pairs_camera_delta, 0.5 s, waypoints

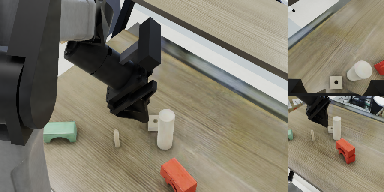R -2 27 727, 72 47 51, -3 76 -65, 40. Camera 621, 0 -65 -76

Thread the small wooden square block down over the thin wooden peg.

position x=+14 y=+25 z=+26 rotation rx=-0.4 ry=+0.2 rz=+0.1 grip=-1
